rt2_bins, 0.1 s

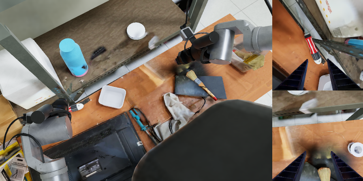R 404 -402 77, 46 3 -89, -10 -99 -8, 63. L 487 135 86, 48 -12 -87, 70 -54 46, 48. Camera 146 29 922, 28 -20 -94, -58 -82 0

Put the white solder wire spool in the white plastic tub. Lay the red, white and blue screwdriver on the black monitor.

0 128 116 127 126 130 122 96 129 124 126 123 133 135 136
